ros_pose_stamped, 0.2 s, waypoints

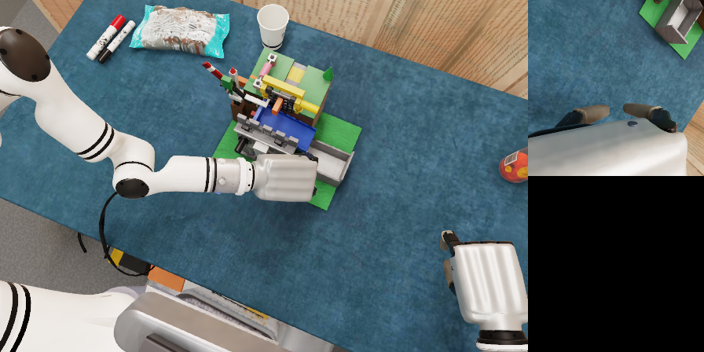R 291 -302 186, 32 19 -93, 79 48 37, 16, tips -4 77 124, -2 118 130, -9 86 77, -27 86 72, -46 90 69. L 337 -27 96, 35 -7 -93, 20 -97 15, 0, tips -2 84 129, 0 110 136, 10 86 85, 28 87 81, 46 93 78. Camera 132 -46 767, 28 11 -95, 39 -92 0
right_pose: {position: {x: 0.2910, y: -0.3021, z: 0.1857}, orientation: {x: 0.482, y: 0.855, z: 0.165, w: 0.096}}
right_gripper: {position: 0.0161}
right_thumb: {thumb_x: -0.0039, thumb_y: 0.0769, thumb_z: 0.1235}
right_index: {index_x: -0.0019, index_y: 0.1184, index_z: 0.1301}
right_middle: {middle_x: -0.0089, middle_y: 0.0860, middle_z: 0.0771}
right_ring: {ring_x: -0.0268, ring_y: 0.0856, ring_z: 0.0721}
right_little: {little_x: -0.0458, little_y: 0.0904, little_z: 0.0688}
left_pose: {position: {x: 0.3371, y: -0.0274, z: 0.0963}, orientation: {x: 0.977, y: 0.114, z: 0.173, w: 0.057}}
left_gripper: {position: 0.0000}
left_thumb: {thumb_x: -0.0016, thumb_y: 0.0842, thumb_z: 0.1291}
left_index: {index_x: -0.0001, index_y: 0.1103, index_z: 0.1363}
left_middle: {middle_x: 0.0097, middle_y: 0.0858, middle_z: 0.0851}
left_ring: {ring_x: 0.0277, ring_y: 0.0871, ring_z: 0.0806}
left_little: {little_x: 0.0463, little_y: 0.0933, little_z: 0.0778}

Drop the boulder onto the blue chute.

right_pose: {position: {x: 0.2911, y: -0.3022, z: 0.1858}, orientation: {x: 0.482, y: 0.855, z: 0.164, w: 0.097}}
right_gripper: {position: 0.0236}
right_thumb: {thumb_x: -0.0039, thumb_y: 0.0772, thumb_z: 0.1234}
right_index: {index_x: -0.0019, index_y: 0.1180, index_z: 0.1299}
right_middle: {middle_x: -0.0089, middle_y: 0.0860, middle_z: 0.0770}
left_pose: {position: {x: 0.3374, y: -0.0354, z: 0.0881}, orientation: {x: 0.979, y: 0.098, z: 0.173, w: 0.048}}
left_gripper: {position: 0.0370}
left_thumb: {thumb_x: -0.0015, thumb_y: 0.0786, thumb_z: 0.1316}
left_index: {index_x: 0.0000, index_y: 0.1146, index_z: 0.1385}
left_little: {little_x: 0.0463, little_y: 0.0933, little_z: 0.0779}
